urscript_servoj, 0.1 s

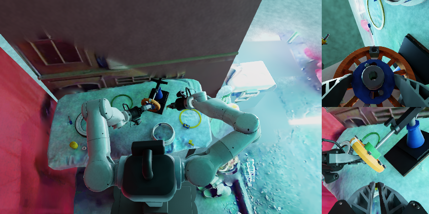R joints 25 -32 -47 -100 118 25 16, 459 -122 229, 29 70 -66, 50 -70 -51, 7. L joints -16 -83 86 -91 -14 11 60, 501 11 171, 50 -80 -33, 20 48 -86, 66. Camera -169 -33 1320, 50 -3 -86, -5 -100 0
servoj([0.4368, -0.5530, -0.8286, -1.7459, 2.0645, 0.4328, 0.2816]) # right
rq_move(233) # right
servoj([-0.2821, -1.4461, 1.5078, -1.5868, -0.2398, 0.1992, 1.0402]) # left
rq_move(50) # left

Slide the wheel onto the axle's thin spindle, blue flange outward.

rq_move(255) # right
servoj([-0.2769, -1.4487, 1.5031, -1.5727, -0.2453, 0.1871, 1.0318]) # left
rq_move(92) # left
